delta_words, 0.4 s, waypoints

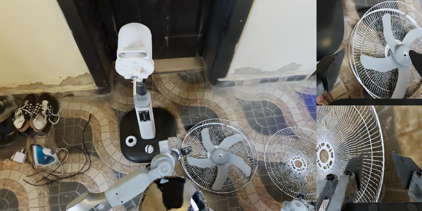R 722 1489 149, 51 81 28, -26 46 -85, 41. L 96 1320 381, 34 81 48, 93 -38 -3, 87. Camera 1564, -2 91 43, 100 2 0

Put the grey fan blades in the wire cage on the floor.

R left 62 up 95 away 9 ccw 1 open 20 L right 0 tipaway 0 open 1
